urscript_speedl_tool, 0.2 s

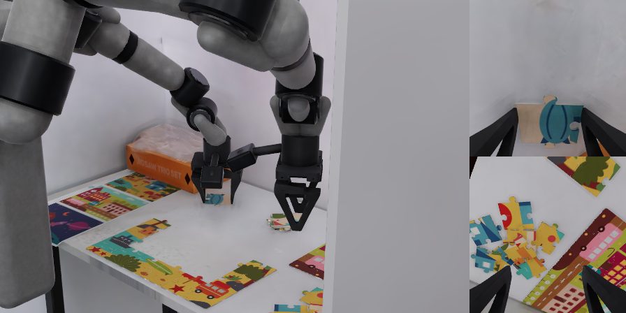R 99 472 1019, 1 100 -1, 15 0 99, 64. L -35 606 1396, 1 100 7, -100 0 9, 56. Camera 619, 0 35 94, 100 0 0

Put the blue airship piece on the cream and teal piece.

speedl(in_tool([0.000, 0.000, 0.000, 0.00, 0.00, 0.00]), a=5) # right
rq_move(75) # right
speedl(in_tool([-0.014, 0.002, -0.024, -0.02, -0.01, 0.01]), a=5) # left
rq_move(88) # left
